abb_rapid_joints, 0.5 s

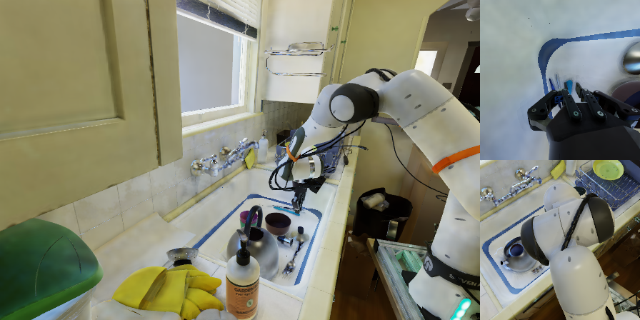R joints -26 47 -24 -112 30 153 -51, 356 -483 34, -6 -6 -100, 34 94 -8, 26. Camera 416 559 636, 21 -92 -33, -97 -24 3
MoveAbsJ [-26.5,46.9,-24.0,-111.9,29.7,153.4,-50.6], vmax, fine, tool0;
g_MoveTo 26.4;

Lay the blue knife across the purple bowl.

MoveAbsJ [-29.7,49.7,-20.6,-109.8,31.6,156.5,-52.9], vmax, fine, tool0;
